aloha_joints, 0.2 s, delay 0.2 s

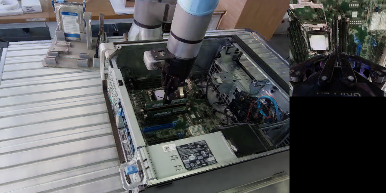R joints 61 -92 135 -133 -91 -117, 389 -62 73, -1 -1 -100, 100 -1 -1, 1. Camera 756 -303 520, -63 29 -72, 30 95 12
[1.072, -1.598, 2.352, -2.328, -1.585, -2.046, 0.02]

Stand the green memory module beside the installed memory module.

[1.074, -1.586, 2.354, -2.341, -1.588, -2.043, 0.00]
